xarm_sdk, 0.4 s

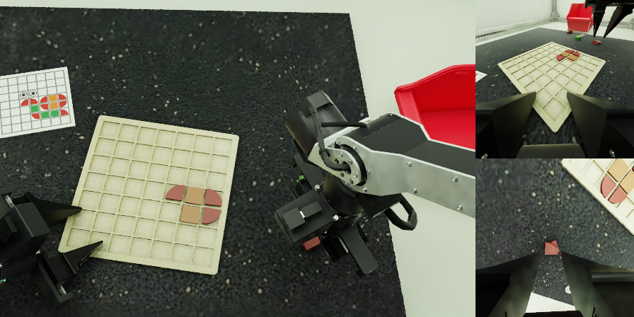R 219 -182 34, 0 0 -100, 91 41 0, 36. L 238 132 14, 47 -66 -58, -84 -55 -5, 54. Camera 9 3 691, 44 -11 -89, -5 -99 10
right.set_servo_cartesian([219.3, -181.6, 34.3, -179.9, 0.2, 114.0])
right.set_gripper_position(344)
left.set_servo_cartesian([237.7, 131.6, 14.3, -174.9, -54.4, -60.9])
left.set_gripper_position(518)

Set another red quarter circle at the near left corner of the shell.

right.set_servo_cartesian([220.1, -181.4, 28.5, -179.9, 0.4, 114.0])
right.set_gripper_position(346)
left.set_servo_cartesian([222.2, 144.3, -7.9, -178.6, -48.3, -56.1])
left.set_gripper_position(507)
